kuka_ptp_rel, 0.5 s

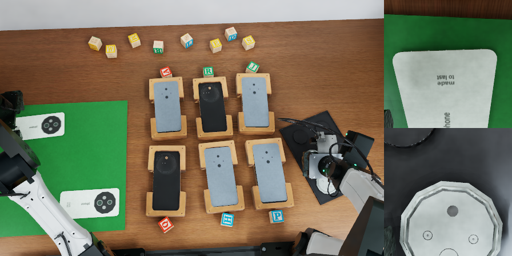R joints -26 81 25 -10 -10 -22, 252 -338 21, 44 -2 -90, -3 -100 1, 67. L joints 34 143 124 -70 1 -60, 398 522 34, 1 0 -100, 100 8 1, 91. Camera 17 32 916, 36 -2 -93, -4 -100 0

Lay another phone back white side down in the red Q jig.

R: PTP_REL {A1 -0.05, A2 1.26, A3 0.01, A4 0.00, A5 0.00, A6 -0.04}
R: GRIP(67.6)
L: PTP_REL {A1 -0.02, A2 0.57, A3 -0.72, A4 1.12, A5 -0.09, A6 -0.01}
L: GRIP(90.5)
